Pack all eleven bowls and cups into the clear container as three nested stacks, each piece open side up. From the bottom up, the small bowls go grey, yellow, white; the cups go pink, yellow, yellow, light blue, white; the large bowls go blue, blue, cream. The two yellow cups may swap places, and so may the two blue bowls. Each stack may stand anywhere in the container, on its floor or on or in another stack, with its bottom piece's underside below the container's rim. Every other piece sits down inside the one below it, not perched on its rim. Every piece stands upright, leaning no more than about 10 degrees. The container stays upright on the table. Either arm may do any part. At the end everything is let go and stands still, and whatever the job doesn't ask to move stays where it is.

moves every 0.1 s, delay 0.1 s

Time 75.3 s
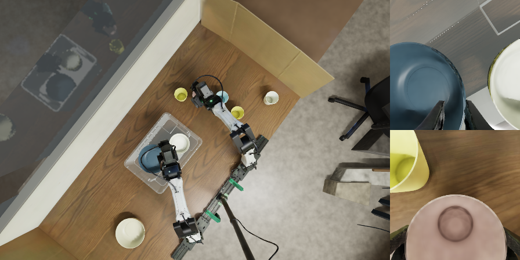C586 R504837329469589533574501567077 L456825242463587533590525535020

R494455500 L479457461506488502500
R493451498503499502490 L478462457507488502500
R493456497503499502490 L485477460504490502500
R490451493504499503490 L487491460501490500500
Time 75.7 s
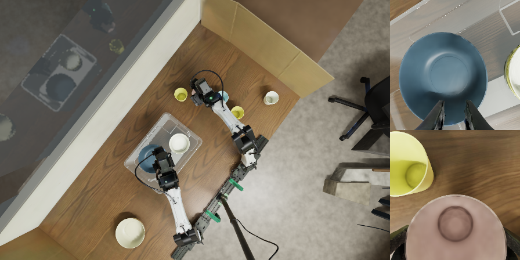C586 R504828329470590531574502567077 L450813231458585533586525545020

R487446488505498503490 L486499458500490500500
R488450489505498504490 L488499463501491500500
R486448485506498504490 L486496464502491501500
R485448480505498504490 L486496464502490501500
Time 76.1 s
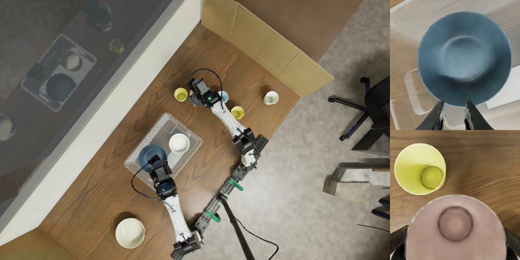C586 R501819326469590530572502569077 L447814222456585528582525552020

R486454481505498504490 L487498468501491500500
R486457478506498504490 L485499465502490500500
R488461473505498503490 L485500461502490501500
R488464469504498503490 L483501454501488501505
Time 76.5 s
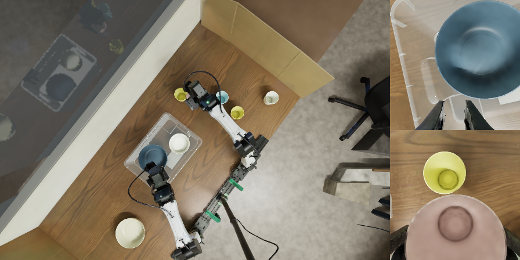C586 R496812318467590528569502573077 L443815212454586524577525559020

R487466468504497503490 L482500454501488501505
R488470470504498503490 L482502454502488501500
R489475471504498502490 L482503454502488501500
R489478471504498502490 L483504453501488500500
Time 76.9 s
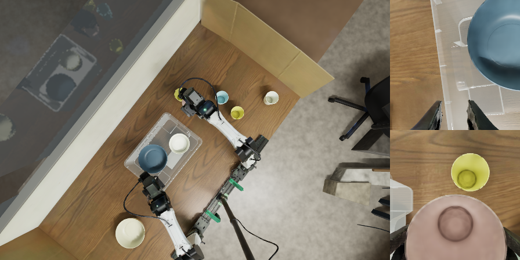C586 R489806309464589527564503577077 L436815199451585519569525568025

R489481470503498501490 L484503454501488500500
R490483470502498500490 L485504455501489500500
R491484471502499500490 L486504456501489500500
R489481473503499501490 L486505456501489500500
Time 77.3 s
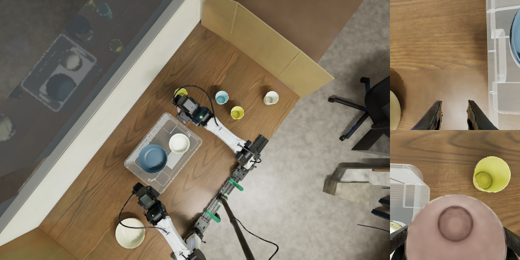C586 R484805300463590525560502580077 L430816186449585512558525577025

R488479473503499502490 L486506456501490500500
R488476474503498503490 L487506456501491500500
R487474475504498504490 L488507457500491500500
R487474475504498504490 L489508459501492499500
